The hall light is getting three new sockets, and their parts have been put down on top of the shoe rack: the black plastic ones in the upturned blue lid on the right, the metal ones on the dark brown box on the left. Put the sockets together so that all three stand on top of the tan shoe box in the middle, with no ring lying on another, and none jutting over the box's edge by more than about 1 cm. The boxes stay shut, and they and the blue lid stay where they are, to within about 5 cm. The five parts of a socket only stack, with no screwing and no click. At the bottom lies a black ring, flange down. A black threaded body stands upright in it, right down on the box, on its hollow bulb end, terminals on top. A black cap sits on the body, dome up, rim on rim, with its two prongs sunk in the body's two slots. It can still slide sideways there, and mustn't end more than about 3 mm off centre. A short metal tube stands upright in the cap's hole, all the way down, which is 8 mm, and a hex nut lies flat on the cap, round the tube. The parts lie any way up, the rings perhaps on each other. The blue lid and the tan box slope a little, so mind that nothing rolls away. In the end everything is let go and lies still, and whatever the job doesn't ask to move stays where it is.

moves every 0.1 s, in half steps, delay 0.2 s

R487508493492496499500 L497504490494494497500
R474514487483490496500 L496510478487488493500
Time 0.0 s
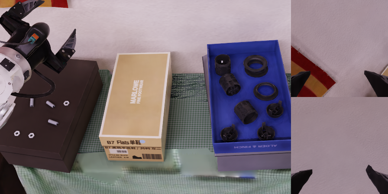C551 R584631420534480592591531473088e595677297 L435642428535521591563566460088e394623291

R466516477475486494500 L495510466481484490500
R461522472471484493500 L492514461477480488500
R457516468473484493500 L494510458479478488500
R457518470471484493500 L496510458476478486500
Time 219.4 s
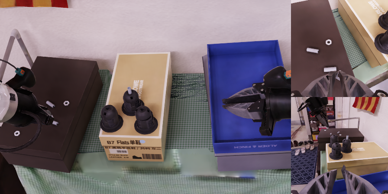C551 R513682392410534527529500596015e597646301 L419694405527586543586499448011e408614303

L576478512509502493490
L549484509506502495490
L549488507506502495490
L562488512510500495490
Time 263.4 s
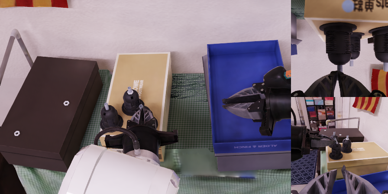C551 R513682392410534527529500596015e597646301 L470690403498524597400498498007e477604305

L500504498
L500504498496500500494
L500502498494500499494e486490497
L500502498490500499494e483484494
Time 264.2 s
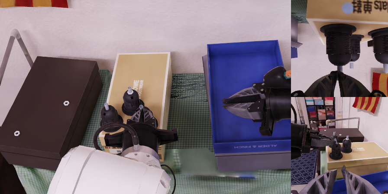C551 R513682392410534527529500596015e597646301 L470690403498532595400498498007e474601303

L500502500486500499494e471482493
L498502500484500500494e465482496
L498504500484498498494
L500504500484498498494
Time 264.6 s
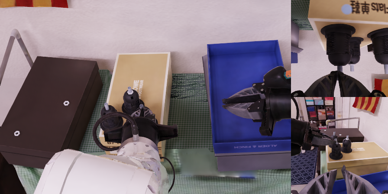C551 R513682392410534527529500596015e597646301 L470690403498542591400498499007e472598301

L500504502482500500494
L500504502480500500494
L500502500480500500494e472488497
L498502500484500500494e468490499
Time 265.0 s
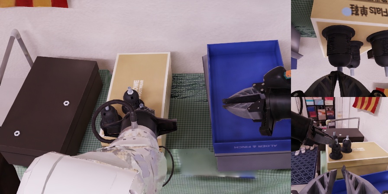C551 R513682392410534527529500596015e597646301 L470691404498553584400498498007e468596299

L498500504485498495494
L500500502492500499494
L500500500
hold
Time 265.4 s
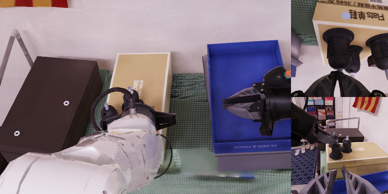C551 R513682392410534527529500596015e597646301 L470692404498562579400498499007e465594299

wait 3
L500502500500500500514
L500502500500500500511
L500502500500500500507
hold
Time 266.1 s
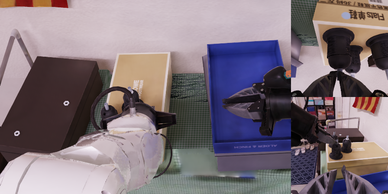C551 R513682392410534527529500596015e597646301 L470692404498562579400498499016e465594299

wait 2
L499490492
L500482484
L500468480500496496500
L498462476499494494500
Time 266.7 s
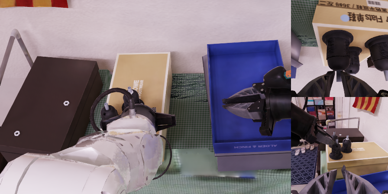C551 R513682392410534527529500596015e597646301 L470691402498562578400498499016e464593297

L489466487499486488500
L480476498498478482500
L477484506496474476500
L475488511495474474500
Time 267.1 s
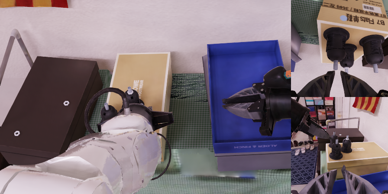C551 R513682392410534527529500596015e597646301 L467686399495564577401506488016e461590293

L473490515497472474500
L473492513495472474500
L475496513493472475500
L475494513495472474500
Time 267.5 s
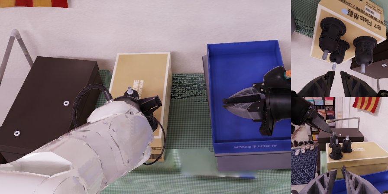C551 R513682392410534527529500596015e597646301 L462684401492568573408523468016e455590294

L475498513495472474505
L473500513495472474505
L475500513495472474500
L475500513493472475500
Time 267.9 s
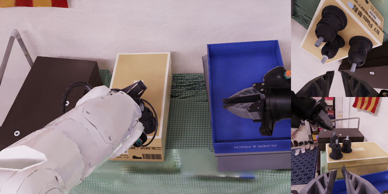C551 R513682392410534527529500596015e597646301 L456684403489572568423537449020e448591296

L473500513493472475500
L473500513495472474500
L473502513495472474500
L473500513495472474500
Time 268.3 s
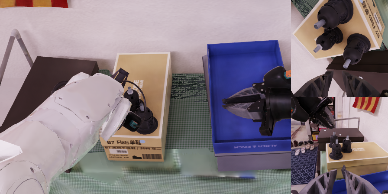C551 R513682392410534527529500596015e597646301 L450684405489577563443547433021e442593299

L473500513495472474500
L473500513495472474500
L473502513493472475500
L471504513493472475500
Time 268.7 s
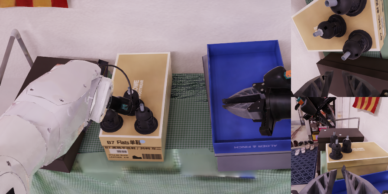C551 R513682392410534527529500596015e597646301 L445684408492581558467552421021e437596301

L471506513496472476500
L473506513496470476500
L473506513495470474500
L473506513495472474500
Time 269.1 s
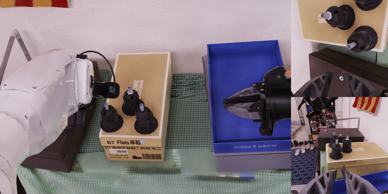C551 R513682392410534527529500596015e597646301 L439686410495585553495552415021e431600304

L471508511493472475500
L471506513495472474500
L471506513495472474500
L471508511493472475500
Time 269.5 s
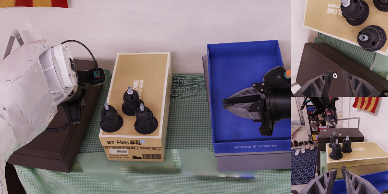C551 R513682392410534527529500596015e597646301 L434687412500587549522548415021e427604307

L471508513495472474500
L471510513495470474500
L471512511493470475500
L471512513496472476500
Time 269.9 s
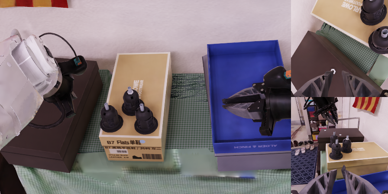C551 R513682392410534527529500596015e597646301 L428688414506589546548538420021e422609309

L471512513496472476500
L471514511493472475500
L471514511495472474500
L469514513495470474500
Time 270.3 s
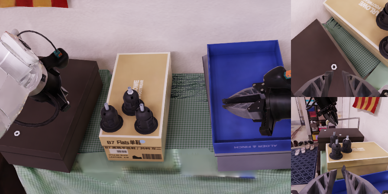C551 R513682392410534527529500596015e597646301 L423691417513589544568524431021e419615312

L475516511496474476500
L483520510496478482500
L489518507496482484500
L492510505499490492500
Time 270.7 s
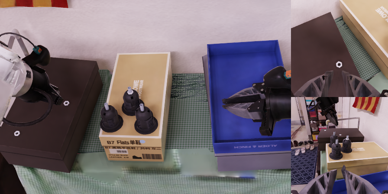C551 R513682392410534527529500596015e597646301 L419694419519588544583509445021e416621314

L494510503499494494500
L500510504499494492500
L498514502497492492500
L498514502497490492500
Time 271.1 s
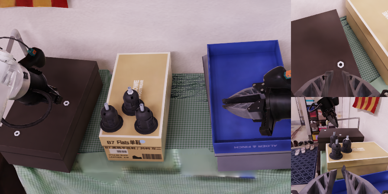C551 R513682392410534527529500596015e597646301 L418696420522587544587504450021e415624315

L498510504499492494500
L498504502
hold
hold
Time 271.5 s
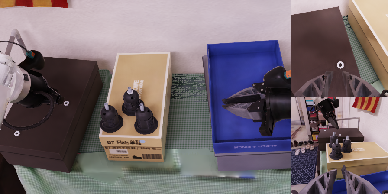C551 R513682392410534527529500596015e597646301 L418698420523587544589500454021e415626316

hold
L503510506
L505520510
L509532511
L514534515500502502500
L512530515
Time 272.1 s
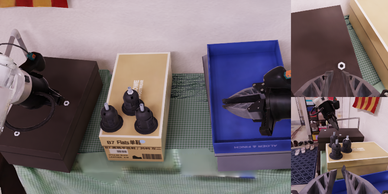C551 R513682392410534527529500596015e597646301 L418702421523586545589499455021e416628317

L509524513
L507518509
L507512505
L506506503
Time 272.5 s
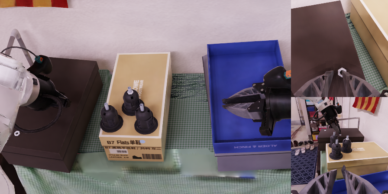C551 R513682392410534527529500596015e597646301 L420707424522587545589500455021e418632320

L506504501
L504502500500502500479
L504502500500502500479
L502502500500500500490
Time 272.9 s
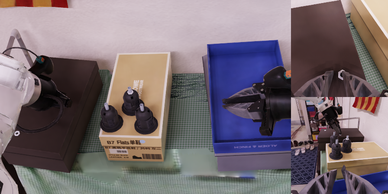C551 R513682392410534527529500596015e597646301 L420707424523586545589500455011e418633320

L502502500500500500490
L502502498500502500490
L502496498
L502490498
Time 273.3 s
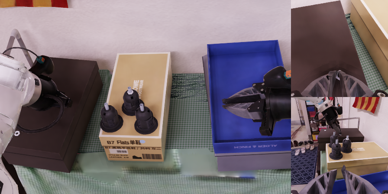C551 R513682392410534527529500596015e597646301 L420707425523586545589501454011e418633320

L500484500
L498476502
L498472502
L496470504
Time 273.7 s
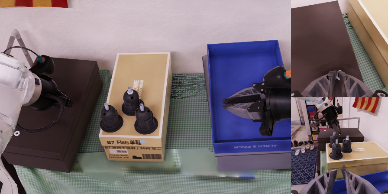C551 R513682392410534527529500596015e597646301 L421706424523587544589500454011e418632320

L496478504
L496488504
L498494502
L498494500
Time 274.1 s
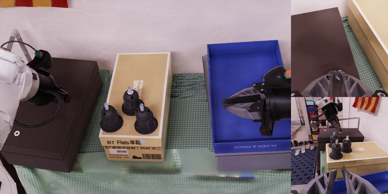C551 R513682392410534527529500596015e597646301 L421703424523587544589500454011e419631320

L498494502
L496496502
L498500500
hold
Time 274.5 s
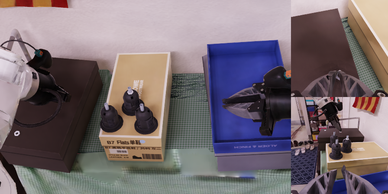C551 R513682392410534527529500596015e597646301 L420701424523586545589500454011e419630320

hold
hold
hold
L513482493502498498490
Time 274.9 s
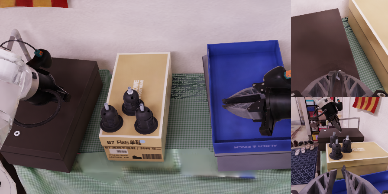C551 R513682392410534527529500596015e597646301 L421702424523587545589500454011e418629318

L529464485506498497490
L550442475509500493490
L563432467511502491490
L573432462511502491490
L576438460513500491490
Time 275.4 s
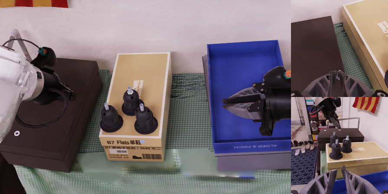C551 R513682392410534527529500596015e597646301 L429693420524584549589501455011e413621312

L575452462513500491490
L569466463511502491490
L555476468509502493490
L557484468509502493490
